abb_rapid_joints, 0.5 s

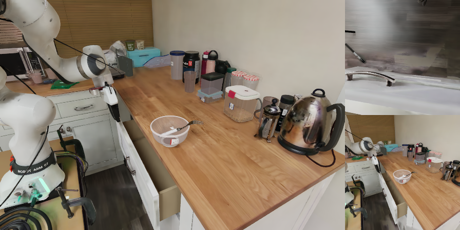R joints 53 -25 -27 -161 -41 132 -80, 328 117 27, 11 -25 -96, -3 97 -25, 45. Camera 184 -720 484, 43 77 -48, 87 -49 0
MoveAbsJ [52.8,-24.7,-27.0,-160.7,-40.6,131.9,-80.4], vmax, fine, tool0;
g_MoveTo 45.0;

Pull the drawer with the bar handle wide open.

MoveAbsJ [58.2,-9.3,-35.8,-147.3,-22.2,136.9,-93.7], vmax, fine, tool0;
g_MoveTo 45.2;
